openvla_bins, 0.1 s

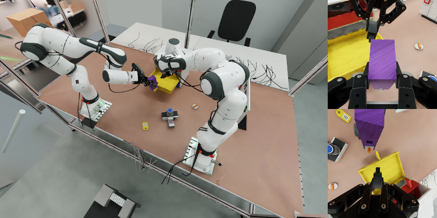R 12 -292 1178, -15 36 92, -57 -79 22, 27. L -106 -222 1076, 69 -7 72, 56 69 -47, 37. Camera 1069, 0 -59 -81

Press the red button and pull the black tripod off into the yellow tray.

127 129 139 137 125 128 0 128 128 128 128 128 128 1
